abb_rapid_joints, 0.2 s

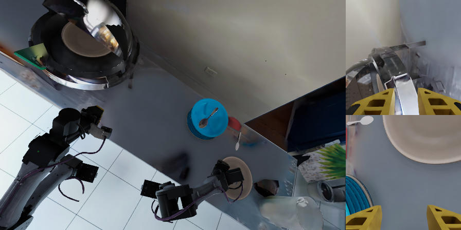R joints -61 72 47 -29 -13 42, 192 -493 127, 48 -39 -79, -85 3 -53, 40. L joints -12 39 56 -47 6 93, 229 164 295, 83 -29 -49, -46 15 -87, 18. Camera -4 0 988, 42 -17 -89, 23 -93 28
T_ROB_R: MoveAbsJ [-60.6,71.7,46.6,-28.5,-12.8,42.1], vmax, fine, tool0;
T_ROB_R: g_MoveTo 39.6;
T_ROB_L: MoveAbsJ [-12.4,38.5,55.8,-46.6,6.0,92.7], vmax, fine, tool0;
T_ROB_L: g_MoveTo 18.2;

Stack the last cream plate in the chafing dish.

T_ROB_R: MoveAbsJ [-65.6,68.2,43.0,-24.4,-15.5,47.6], vmax, fine, tool0;
T_ROB_R: g_MoveTo 40.4;
T_ROB_L: MoveAbsJ [-20.5,32.2,50.1,-39.7,3.6,90.4], vmax, fine, tool0;
T_ROB_L: g_MoveTo 17.9;
